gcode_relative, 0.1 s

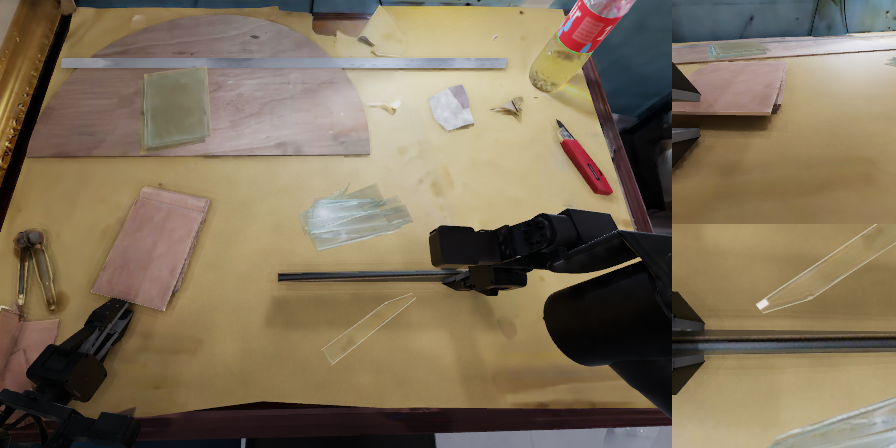R 259 -178 36, 0 26 -97, 100 0 0, 18. L 207 370 26, 86 -23 -45, -43 11 -89, 21. Camera 160 30 572, 33 -3 -94, -2 -100 2

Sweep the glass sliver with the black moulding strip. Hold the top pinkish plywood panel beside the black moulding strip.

T1 G91 G1 X0.0 Y0.0 Z0.0 A0.0 B0.0 C0.0 S0.0
T2 G91 G1 X0.0 Y0.0 Z0.0 A0.0 B0.0 C0.0 S20.0
